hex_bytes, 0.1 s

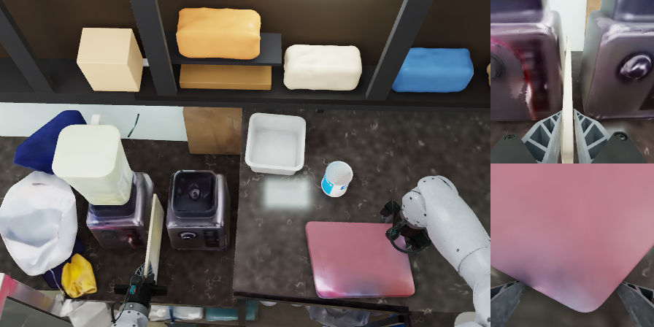R 409 1173 373, 0 100 1, -55 0 84, 82. L -275 1293 319, 3 46 89, 100 -1 -2, 11. Camera 1437, 0 89 45, 100 0 0

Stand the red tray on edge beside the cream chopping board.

8CD81680080080480D0028408068A0800800800FFF
